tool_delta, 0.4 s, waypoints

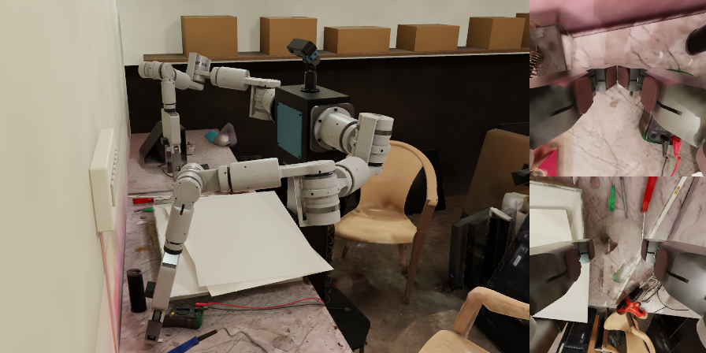R -394 727 2014, 0 100 1, -37 -1 93, 101. L -305 864 1089, -27 96 -1, -3 0 100, 15. Base. Camera 876, 0 34 94, 100 0 0

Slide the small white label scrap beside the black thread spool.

R500500500500500500500 L503504504500500500501 B500500501
